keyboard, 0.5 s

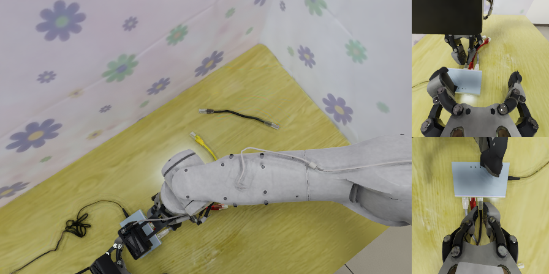R -118 737 -8, -37 88 -28, -61 0 79, 10. L -129 708 -76, 73 23 64, 66 -1 -75, 120. Camera 758, -1 96 26, 100 1 0

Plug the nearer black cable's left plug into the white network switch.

R> d3 f1 w5 l1 z15
